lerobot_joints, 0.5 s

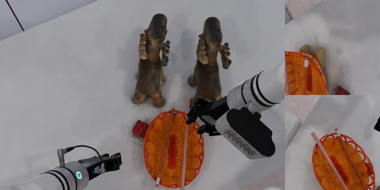R joints 22 88 -107 -113 -116 -82 108, 289 -129 151, 18 41 -90, 84 41 35, 26. L joints -49 -73 157 96 104 27 -37, 316 56 106, 16 -53 -83, 43 80 -42, 22. Camera 141 74 1002, 29 -15 -95, -46 -89 0
{"right_j1.pos": 22.5, "right_j2.pos": 88.1, "right_j3.pos": -107.1, "right_j4.pos": -113.0, "right_j5.pos": -115.8, "right_j6.pos": -82.0, "right_j7.pos": 107.7, "right_grip.pos": 42, "left_j1.pos": -49.2, "left_j2.pos": -73.4, "left_j3.pos": 157.3, "left_j4.pos": 96.3, "left_j5.pos": 103.6, "left_j6.pos": 26.7, "left_j7.pos": -36.9, "left_grip.pos": 36}

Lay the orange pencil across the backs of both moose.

{"right_j1.pos": 45.9, "right_j2.pos": 95.5, "right_j3.pos": -112.9, "right_j4.pos": -92.2, "right_j5.pos": -114.3, "right_j6.pos": -91.0, "right_j7.pos": 101.8, "right_grip.pos": 40, "left_j1.pos": -48.0, "left_j2.pos": -74.0, "left_j3.pos": 155.4, "left_j4.pos": 96.4, "left_j5.pos": 104.5, "left_j6.pos": 28.3, "left_j7.pos": -36.6, "left_grip.pos": 37}
